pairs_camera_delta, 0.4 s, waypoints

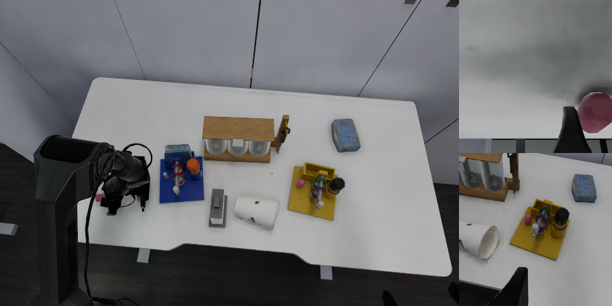R 302 220 441, -6 -50 87, 99 -11 0, 100. L -371 132 856, -63 39 67, 8 89 -44, 39. Camera 858, 0 -42 -91

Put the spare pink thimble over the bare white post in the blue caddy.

R: position x=+0 y=+0 z=+0 | L: position x=-8 y=+2 z=+8 rotation rx=+0.7 ry=-0.7 rz=-1.1 grip=+1
